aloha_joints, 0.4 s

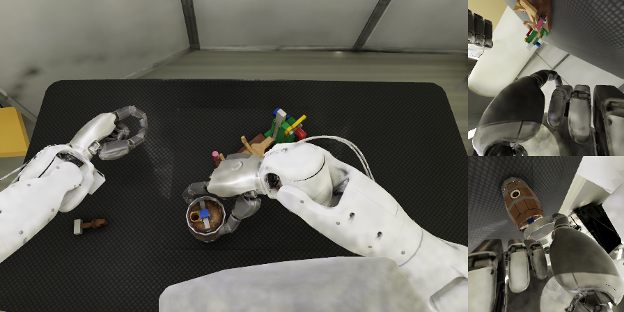R joints 52 -25 30 97 -122 40 11, 350 99 143, -32 35 -88, -68 -73 -4, 74, tips -52 -55 202, -49 -143 202, -18 -77 99, 1 -78 93, 19 -85 82. L joints 67 -62 -2 77 -54 -15 19, 546 252 149, 29 -82 -50, 95 32 2, 0, tips -38 94 188, -39 99 189, -21 74 101, -1 77 95, 18 83 84. Camera 176 52 786, 42 0 -91, 1 -100 0
[1.168, -1.076, -0.030, 1.348, -0.941, -0.261, 0.337, 0.00, -0.038, 0.094, 0.188, -0.039, 0.099, 0.189, -0.021, 0.074, 0.101, -0.001, 0.077, 0.095, 0.018, 0.083, 0.084, 0.906, -0.437, 0.525, 1.701, -2.123, 0.701, 0.200, 0.78, -0.052, -0.055, 0.202, -0.049, -0.143, 0.202, -0.018, -0.077, 0.099, 0.001, -0.078, 0.093, 0.019, -0.085, 0.082]

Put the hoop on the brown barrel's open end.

[1.168, -1.076, -0.030, 1.348, -0.941, -0.261, 0.337, 0.00, -0.038, 0.094, 0.188, -0.039, 0.099, 0.188, -0.021, 0.074, 0.101, -0.001, 0.077, 0.095, 0.018, 0.083, 0.084, 0.836, -0.372, 0.610, 1.648, -2.180, 0.748, 0.203, 0.33, -0.052, -0.055, 0.202, -0.049, -0.143, 0.202, -0.018, -0.077, 0.099, 0.001, -0.078, 0.093, 0.019, -0.085, 0.082]
